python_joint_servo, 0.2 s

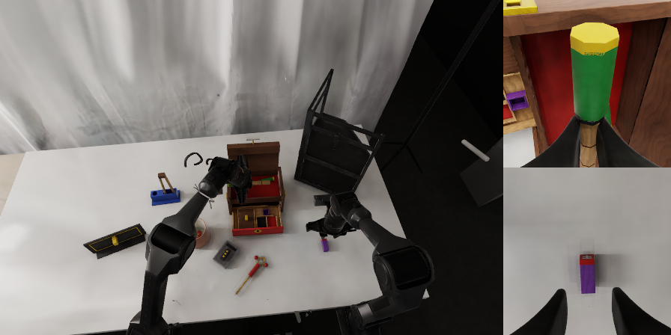R joints 12 89 -50 1 55 9, 255 -251 80, -1 0 -100, -1 -100 0, 35. L joints -32 122 -108 -10 54 -111, 444 -1 138, 31 -33 -89, 94 -4 34, 14. Camera -121 25 1057, 56 -4 -82, -9 -100 -1
right.servo_j([0.217, 1.549, -0.877, 0.025, 0.956, 0.166])
right.gripper.move(0.035)
left.servo_j([-0.567, 2.129, -1.885, -0.181, 0.940, -1.938])
left.gripper.move(0.014)

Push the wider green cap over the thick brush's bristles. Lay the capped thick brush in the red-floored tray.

right.gripper.move(0.037)
left.servo_j([-0.570, 2.165, -1.951, -0.220, 1.002, -1.956])
left.gripper.move(0.000)
